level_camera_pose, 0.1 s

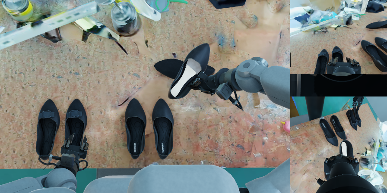R 170 1217 292, -50 86 9, -69 -45 57, 4. L -257 1278 109, 1 78 62, 98 13 -17, 44. Camera 1388, 0 98 20, 100 0 0
R543804323450586509431455557004 L436819277501578562598513483044

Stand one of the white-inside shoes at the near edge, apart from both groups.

R545807322451587508429455553000
